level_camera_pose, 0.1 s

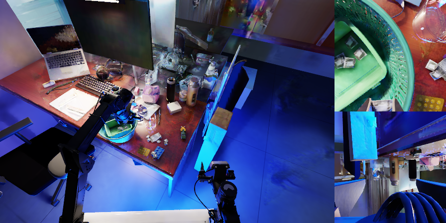R 223 751 303, -4 27 96, -100 -4 -3, 88. L -206 692 515, 4 96 28, 98 1 -18, 18. Camera 839, 1 76 65, 100 -1 0
R556688326496527596400496497088 L448673379504596528598501482018

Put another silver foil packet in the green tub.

L436679383502596528599501489012
